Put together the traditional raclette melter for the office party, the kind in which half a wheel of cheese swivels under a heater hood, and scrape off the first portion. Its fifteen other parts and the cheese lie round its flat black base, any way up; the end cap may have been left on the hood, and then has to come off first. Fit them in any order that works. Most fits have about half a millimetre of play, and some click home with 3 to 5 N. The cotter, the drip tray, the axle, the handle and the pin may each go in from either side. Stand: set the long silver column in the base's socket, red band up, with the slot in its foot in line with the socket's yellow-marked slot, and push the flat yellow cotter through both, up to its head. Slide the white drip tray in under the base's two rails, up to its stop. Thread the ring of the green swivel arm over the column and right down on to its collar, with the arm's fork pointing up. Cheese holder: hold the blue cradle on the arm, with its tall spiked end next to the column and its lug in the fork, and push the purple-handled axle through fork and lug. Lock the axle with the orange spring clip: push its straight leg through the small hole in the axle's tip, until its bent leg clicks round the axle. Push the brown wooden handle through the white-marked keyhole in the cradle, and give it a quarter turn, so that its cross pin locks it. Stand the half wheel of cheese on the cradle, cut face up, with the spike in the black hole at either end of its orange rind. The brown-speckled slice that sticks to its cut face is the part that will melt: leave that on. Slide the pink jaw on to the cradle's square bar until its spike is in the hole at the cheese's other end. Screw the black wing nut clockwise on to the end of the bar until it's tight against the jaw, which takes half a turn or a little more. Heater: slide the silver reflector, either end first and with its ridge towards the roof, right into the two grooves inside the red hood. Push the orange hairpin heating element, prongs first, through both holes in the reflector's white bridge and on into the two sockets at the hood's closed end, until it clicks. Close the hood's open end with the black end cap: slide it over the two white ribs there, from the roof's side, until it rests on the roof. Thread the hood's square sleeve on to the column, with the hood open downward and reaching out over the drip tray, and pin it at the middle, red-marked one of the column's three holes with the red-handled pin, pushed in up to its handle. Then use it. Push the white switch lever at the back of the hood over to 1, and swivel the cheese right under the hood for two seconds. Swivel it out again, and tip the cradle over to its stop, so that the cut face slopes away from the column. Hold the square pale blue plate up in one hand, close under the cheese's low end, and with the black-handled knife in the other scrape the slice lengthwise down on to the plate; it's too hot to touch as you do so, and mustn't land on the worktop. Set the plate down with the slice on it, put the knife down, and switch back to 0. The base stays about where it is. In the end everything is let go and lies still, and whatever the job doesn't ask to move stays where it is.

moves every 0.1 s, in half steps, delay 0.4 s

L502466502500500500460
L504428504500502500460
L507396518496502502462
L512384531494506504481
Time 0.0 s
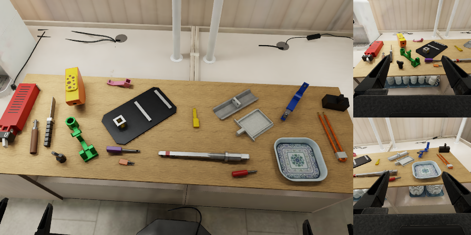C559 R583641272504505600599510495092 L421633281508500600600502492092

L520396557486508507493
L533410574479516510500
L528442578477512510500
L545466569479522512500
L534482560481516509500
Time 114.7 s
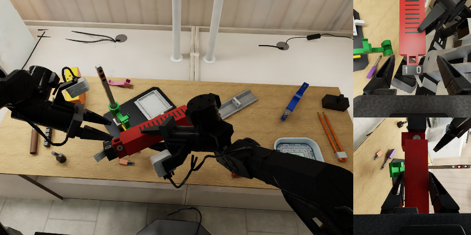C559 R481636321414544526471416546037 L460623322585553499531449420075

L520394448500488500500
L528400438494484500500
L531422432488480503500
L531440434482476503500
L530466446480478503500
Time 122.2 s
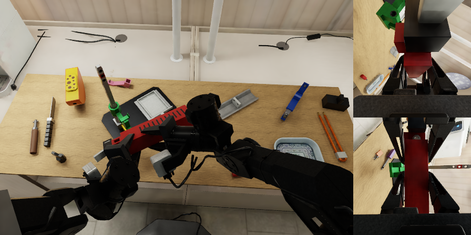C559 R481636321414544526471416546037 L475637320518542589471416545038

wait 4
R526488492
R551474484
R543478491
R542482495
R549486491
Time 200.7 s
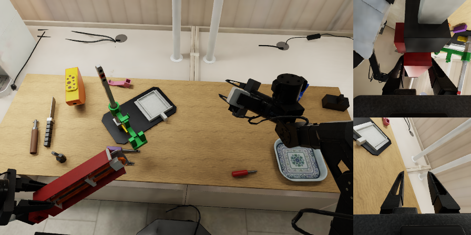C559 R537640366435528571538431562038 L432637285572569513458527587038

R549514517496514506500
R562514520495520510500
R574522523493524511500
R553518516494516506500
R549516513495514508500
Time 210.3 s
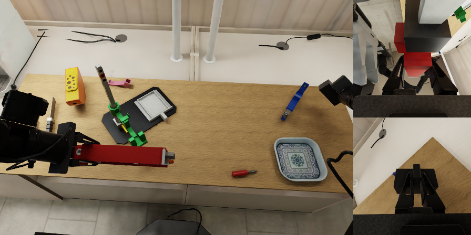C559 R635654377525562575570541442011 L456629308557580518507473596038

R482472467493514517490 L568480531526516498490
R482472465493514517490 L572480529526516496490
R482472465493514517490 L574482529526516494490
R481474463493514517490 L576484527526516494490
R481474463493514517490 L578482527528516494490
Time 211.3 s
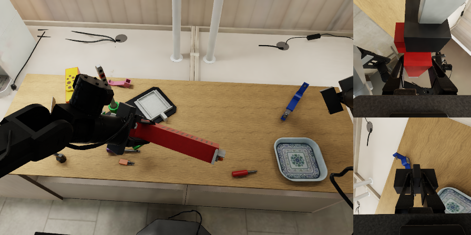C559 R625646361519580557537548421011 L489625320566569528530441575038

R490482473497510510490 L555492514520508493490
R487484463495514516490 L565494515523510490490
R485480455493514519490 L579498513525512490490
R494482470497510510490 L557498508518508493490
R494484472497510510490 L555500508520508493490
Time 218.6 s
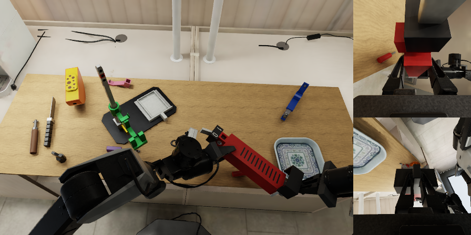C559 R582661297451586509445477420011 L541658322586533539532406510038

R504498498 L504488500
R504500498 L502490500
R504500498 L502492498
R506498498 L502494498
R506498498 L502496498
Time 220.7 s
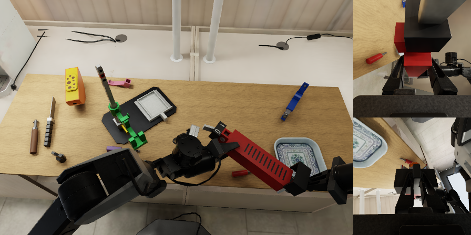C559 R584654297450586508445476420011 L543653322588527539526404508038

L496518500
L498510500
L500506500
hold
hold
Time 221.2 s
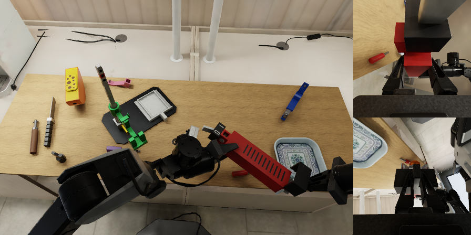C559 R584655297450586508445476420011 L542655322587529539528404508038

hold
hold
hold
R500502498500498496490
R500504498500498494490
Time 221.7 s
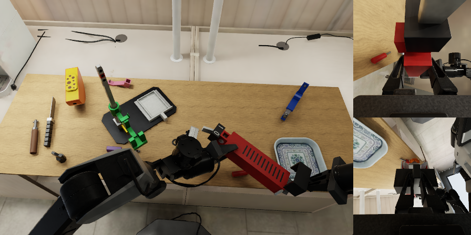C559 R584655297450586508445476420011 L542655322587530539528405509038

R496508498
R494512498
R494512498
R498506498
hold
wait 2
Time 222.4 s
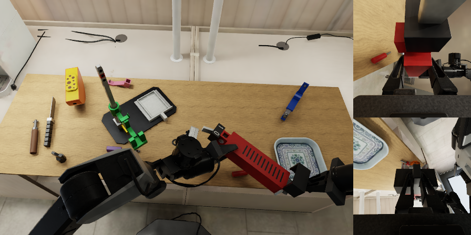C559 R584656296452588508445478419011 L542655322587530539529405509038

R498500500
R498496502
hold
hold
hold
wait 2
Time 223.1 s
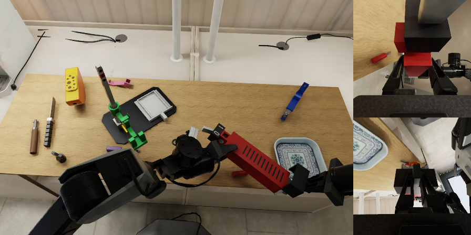C559 R584656296452588508445478419011 L542656322587530539529405509038

hold
R500502498
R498502496
R498502496
R498502498
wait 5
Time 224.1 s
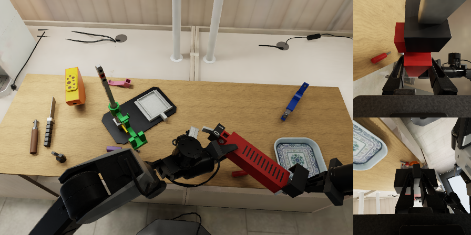C559 R584657296452588508445477419011 L542656322587530539529405509038

hold
hold
R502500502
R502500506502500500490
R502502504
R500504500
R500504498
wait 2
R500500500
R498504500
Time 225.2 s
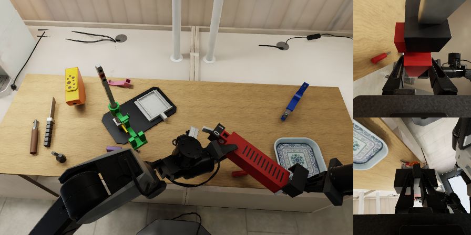C559 R584657296453588508445478419011 L542655322587530539529405509038

R498506500
R498508498
R496508500
R496510500
R494514498
R494514498
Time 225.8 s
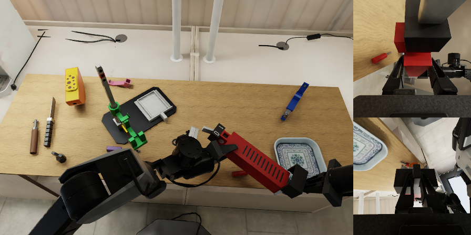C559 R583658296453588509445478419011 L542656322587530539529405508038

R496514498
R496516498
R496516496
R496516496
R496516498
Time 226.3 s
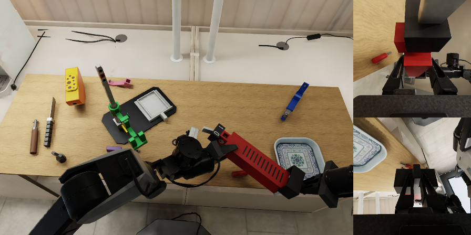C559 R582660296453588509445479419011 L542656322587530539529405508038

R496516498
R496514498
R496512498
R496512498 L500496500
R496512498 L500494500
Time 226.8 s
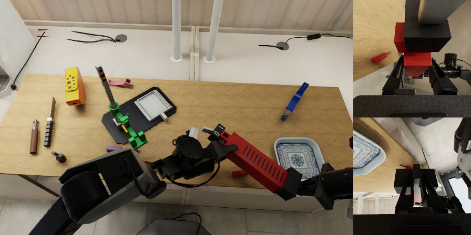C559 R581663296453588510445479419011 L542656322587530539529405508038

R496512498 L500492500
R496512500 L502492502
R500500500500500500490 L502490502
R500500500 L502490502
L502490502
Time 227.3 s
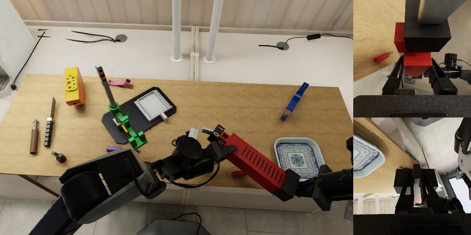C559 R581665295453588510445479419011 L542657321587531539530405508038

R502500500 L502490502
L502490502
R504498500 L502492500
R504498500 L502492500
R504496500 L502494500
R504496500 L500494500
L500496500
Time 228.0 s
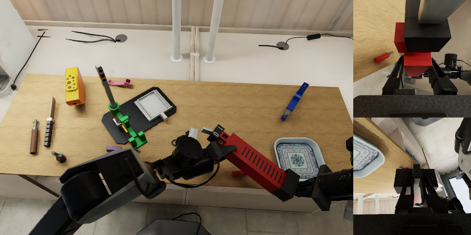C559 R581665296453588510445479419011 L542657321587531539530405509038

hold
hold
hold
hold
hold
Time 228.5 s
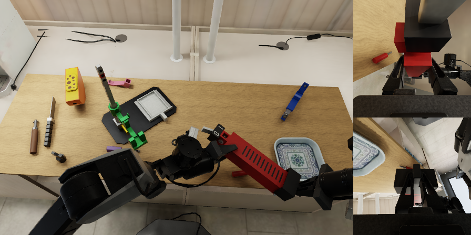C559 R581664296452587510445479419011 L542656322587530539529405509038

L496514500
L496518500498500506490
L496518500
L496516500
L496514500
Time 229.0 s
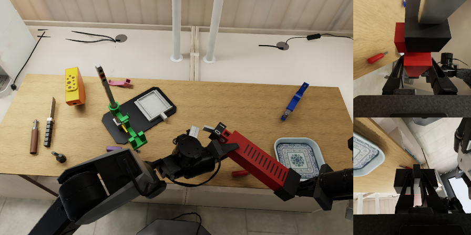C559 R581664296452587510445479419011 L542653321588528539527404507038

L496514500
R500500500500500500514 L496514500
R500500500500500500512 L496512500
R500500500500500500508 L496510500
R496498500
R496498500 L504496498
R496498500 L504496498
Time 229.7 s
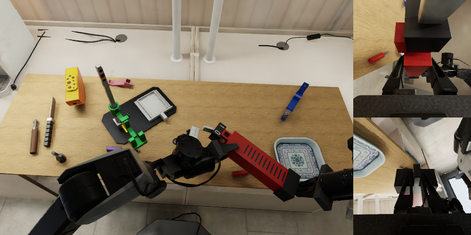C559 R582664295453588509444479420021 L542655322587530539529405508038

L504496498
L502496500
R508482499
R518466499
R522460500 L482490507500498502490
R522460498 L461482517500496506490
R514476499 L450468524503492508490
R508492501 L448460530504490506490
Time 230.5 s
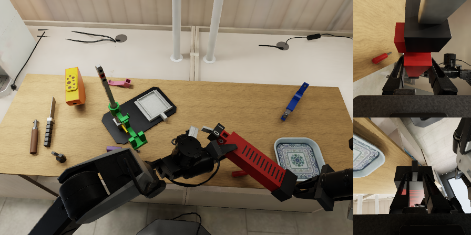C559 R582663295453588508445478419021 L542656322587530539529405508038

L450452530504488504490
L450450532504484504490
L456456527504486502490
L460454527504486500490
L458454531504484500490
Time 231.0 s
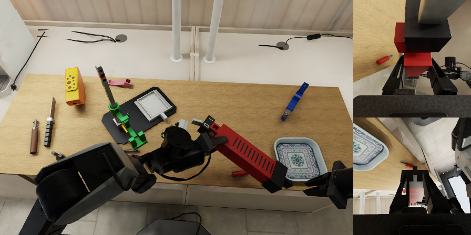C559 R585657295452587509445478419021 L532648326584533544533406508038

L456446535506482498490
L470460524506488498490
L472458524506486498490
L466454528506482498490
L460442535506480496490
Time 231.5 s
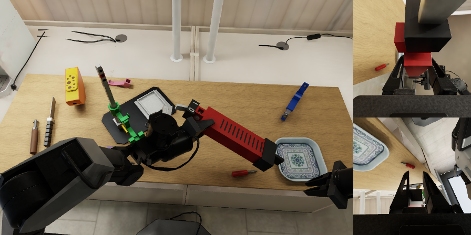C559 R586657295453588509445479419021 L523638333577531555532406508038

L472452524506486494490
L471456522506486494490
L464454527504480496490
L456442533506478494490
L469452522506486494490
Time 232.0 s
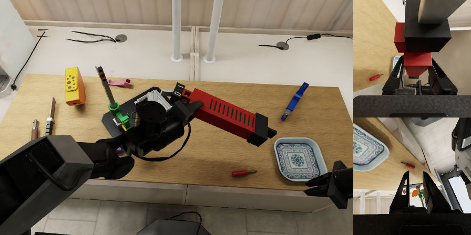C559 R586657295453588509445479419021 L515627340570526567528404507038

L469454520506484494490
L462456525504480496490
L456444527508478493490
L467454518508484493490
L465456516506484494490
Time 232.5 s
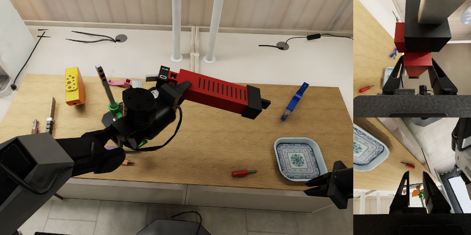C559 R586657295453588509445479419021 L507615346559519578522403507038

L457456521503478492490
L448444526505474492490
L465458514506486494490
L463462513506486494490
L453462517506478494490
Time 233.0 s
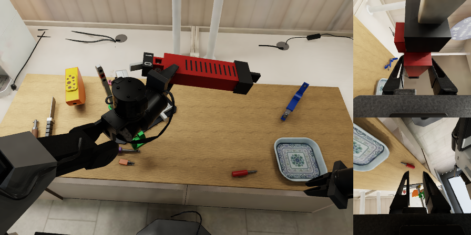C559 R586657295453588509445479419021 L498605352546513588517402506038

L445456520505474492490
L439450518507474489490
L437454516507472491490
L443464514506476494490
L441474514506474494490
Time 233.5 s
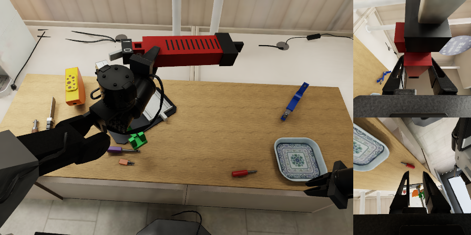C559 R586657295453588509445479419021 L489596356532507595511401504038

L431480515505470492490
L445486512504476494490
L455510511502480496490
L461532513502482498490
L463544515500484500490
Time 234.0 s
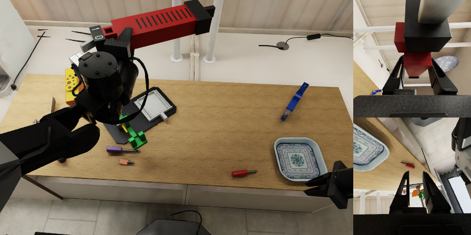C559 R586657295453588509445479419021 L474587360509500600504400500038

L473540512498488500490
L486534507498494500490
L494528502
L496530502
L496528502
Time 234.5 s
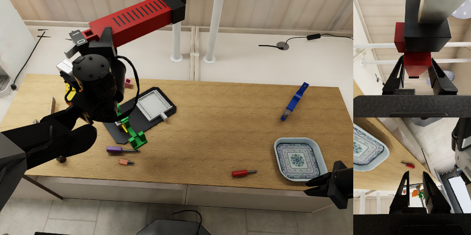C559 R586657295453588509445479419021 L463591363492497600501400498038

L494524502498496502490
L494520502
L496520502
L498522502
L498518502
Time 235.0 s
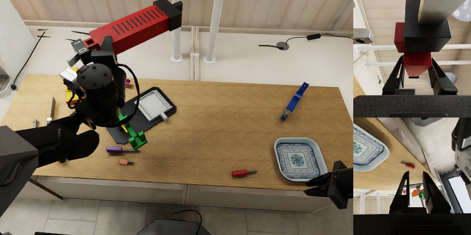C559 R586657295453588509445479419021 L462596363491497600501400497038

L498512502
L498506502
L498504502
L498504502
hold
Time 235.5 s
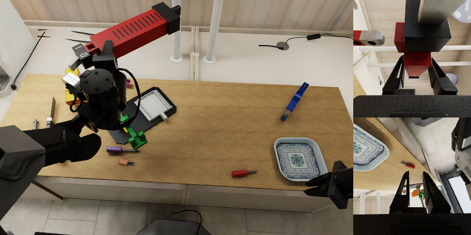C559 R586657295453588509445479419021 L462599363490497599501400497038

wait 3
L502506500498500498490
L502510498496502496490
L504516498
L504516498
L506514498
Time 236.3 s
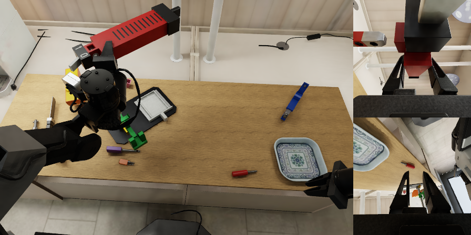C559 R586657295453588509445479419021 L462600363490498599501400498038

L504512498
L502510498
L504508500
L504508500
L504512500
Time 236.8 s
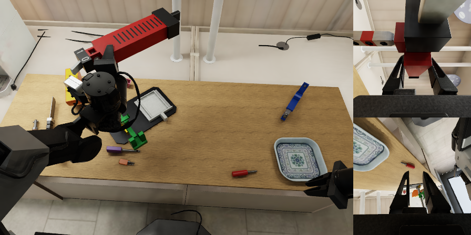C559 R586657295453588509445479419021 L461603363490499599500400499038

L504514498
L504514498
L502516498
L502516500
L502514500
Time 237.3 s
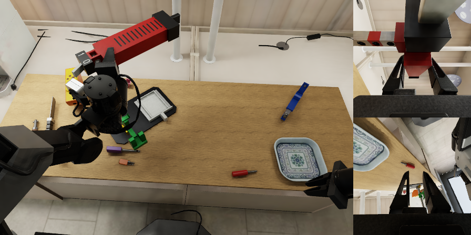C559 R586657295453588509445479419021 L462605363490499599500400499038

L502516500
L502516498
L502516498
L502516500
L502516500
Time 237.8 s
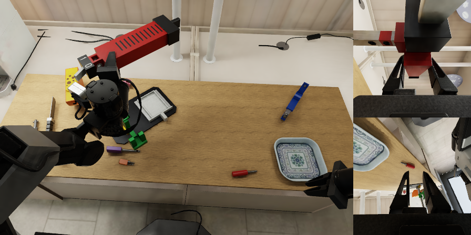C559 R586657295453588509445479419021 L462608363490499599500400499038

L502516500
L502518500
L502516498
L502516498
L502516498
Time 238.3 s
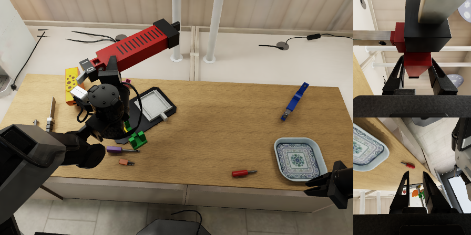C559 R586657295453588509445479419021 L462611363490499600500400499038

L502516500
L502516500
L502514500
L502512498
L502510498
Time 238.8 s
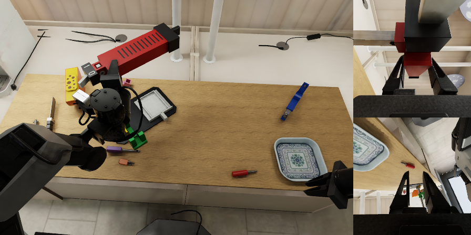C559 R586657295453588509445479419021 L462615364490499600500400499038

L502508498
L502506498
hold
hold
hold
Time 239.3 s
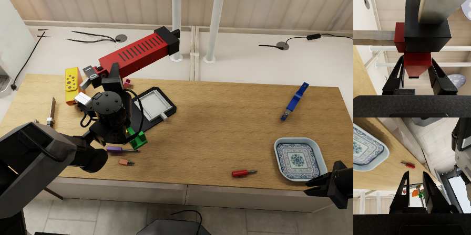C559 R586657295453588509445479419021 L462617364490499600500400499038

hold
hold
hold
L502500500498500502490
L502502500496500506490
L502502500495502508490
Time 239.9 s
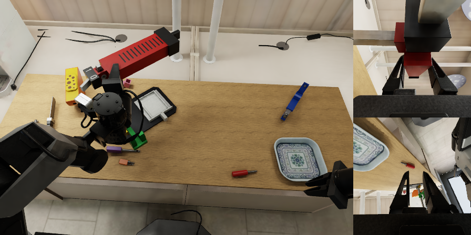C559 R586657295453588509445479419021 L462618363490499599500400499038

L502502500496502506490
L500500500496500506490
L500502500496500506490
L502502500496500506490
hold
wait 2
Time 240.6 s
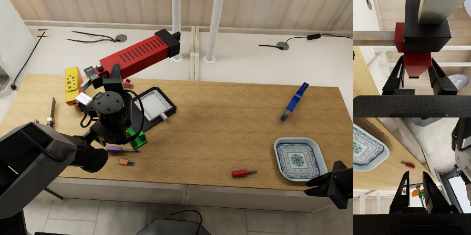C559 R586657295453588509445479419021 L462618364490501600502400501038

L500500498498500504514
L500500498498500504512
L498502500500500498507
L498510502
L500510502
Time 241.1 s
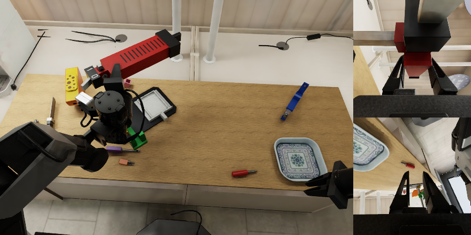C559 R586657295453588509445479419021 L462618364490502600505400502041

L500510502
L498510502
L498508500
L500504500
L500504500
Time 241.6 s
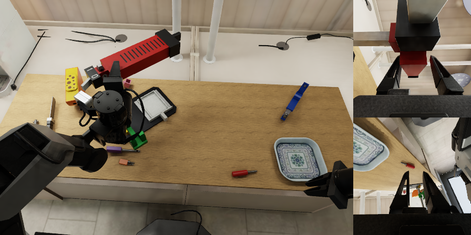C559 R586657295453588509445479419021 L462617363490501600504400501049

L500504500
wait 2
R503502514506492494520
R508506528509484487520
R511508541511476483511
R514510551513472481500
R514510557515472479500 L502502472
R512508557515472479500 L504504444
R510508557513472479500 L516502441498506504500
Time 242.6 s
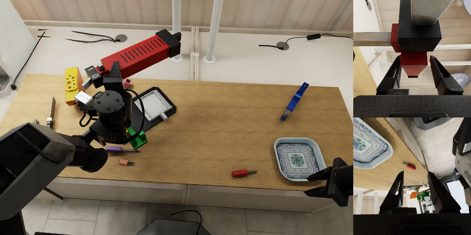C559 R587657297457590509450485415040 L462617363490501600504400501049

R510510557513472479500 L521500452498508506500
R510510559515470479500 L530510474497512514500
R508510560515470479500 L543518489496518522500
R508510560512472477500 L550522497494520526500
R506510560512472477500 L554528498492522529500
